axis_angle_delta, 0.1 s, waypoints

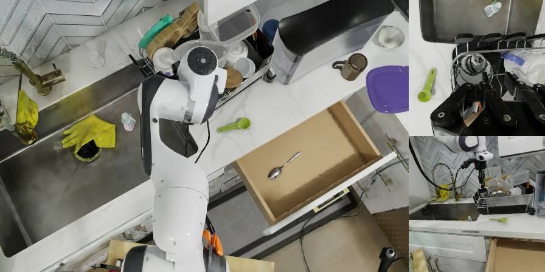R 610 83 440, 14 17 -98, 71 67 22, 34. Camera 151 -42 1692, 25 4 -97, 15 -99 0

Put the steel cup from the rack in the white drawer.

position: -0.1 0.5 -2.0; rotation: 0.50 0.02 0.87 1.1; gripper: 3.4
